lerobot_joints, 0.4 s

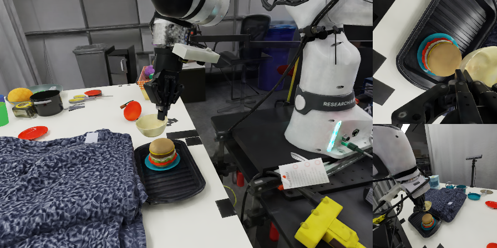R joints 16 -7 -35 -162 39 162 -5, 374 -102 148, 22 21 -95, 74 61 30, 4. Camera 416 467 416, -16 -87 -46, -98 20 -5
{"j1.pos": 16.5, "j2.pos": -7.2, "j3.pos": -34.6, "j4.pos": -162.4, "j5.pos": 39.3, "j6.pos": 161.6, "j7.pos": -4.6, "grip.pos": 5}

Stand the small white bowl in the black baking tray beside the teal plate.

{"j1.pos": 25.6, "j2.pos": -11.2, "j3.pos": -32.6, "j4.pos": -169.2, "j5.pos": 48.6, "j6.pos": 168.9, "j7.pos": -7.0, "grip.pos": 0}
